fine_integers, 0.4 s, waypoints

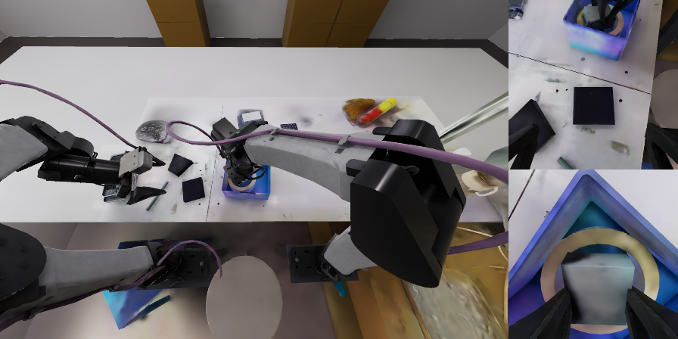R 272 26 66, 14 12 -98, 58 -81 -1, 41. L 231 257 150, 17 -68 -72, -97 -25 1, 89. Camera 53 -6 550, 44 -3 -90, -3 -100 2
27190,2606,6620,-29141,-9373,-2642,4096,23144,25652,14993,20142,-15514,8117,8926

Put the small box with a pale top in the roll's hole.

26838,2082,6720,-29146,-9375,-2632,3542,23146,25632,15015,20136,-15501,8129,8924
